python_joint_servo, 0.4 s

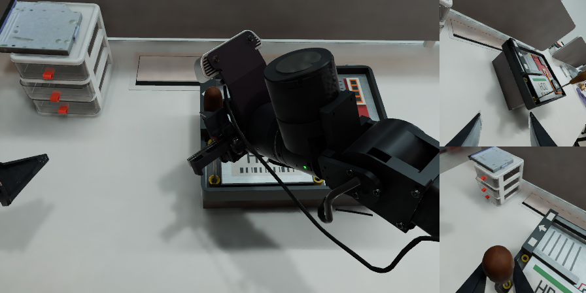R joints 44 82 75 -23 4 1, 334 -5 281, 66 55 -51, 65 -76 1, 23. L joints 16 53 34 -8 54 -21, 297 240 213, 71 -64 -29, -31 -65 69, 44. Camera -11 -3 701, 57 -1 -82, 0 -100 2
right.servo_j([0.760, 1.427, 1.315, -0.402, 0.063, 0.009])
right.gripper.move(0.023)
left.servo_j([0.273, 0.928, 0.591, -0.145, 0.950, -0.372])
left.gripper.move(0.044)

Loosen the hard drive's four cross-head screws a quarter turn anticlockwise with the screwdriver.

right.servo_j([0.660, 1.434, 1.274, -0.355, -0.186, -0.131])
right.gripper.move(0.000)
